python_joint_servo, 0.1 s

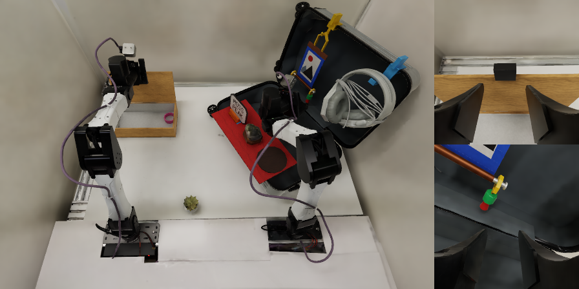R joints 14 106 66 28 72 -18, 452 -360 213, 52 -85 -6, -73 -48 49, 43. L joints 2 115 98 0 1 1, 606 318 242, 96 1 -29, 1 -100 -1, 58. Camera -180 5 950, 52 -2 -86, -2 -100 2
right.servo_j([0.242, 1.852, 1.150, 0.496, 1.261, -0.322])
right.gripper.move(0.043)
left.servo_j([0.029, 2.011, 1.702, 0.007, 0.016, 0.012])
left.gripper.move(0.058)

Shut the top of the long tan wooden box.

right.gripper.move(0.044)
left.servo_j([0.031, 2.059, 1.776, 0.005, 0.020, 0.009])
left.gripper.move(0.059)
